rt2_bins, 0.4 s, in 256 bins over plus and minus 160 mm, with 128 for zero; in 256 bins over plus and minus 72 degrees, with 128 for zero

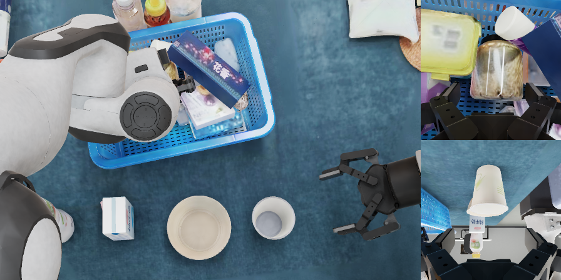R 303 -195 148, -10 86 -49, -99 -11 1, 85. L 567 91 68, 48 0 -88, 20 -97 11, 80. Camera 161 22 1031, 29 -2 -96, -8 -100 0

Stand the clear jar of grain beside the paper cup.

0 128 128 128 128 128 128 0 131 128 122 128 128 128 15
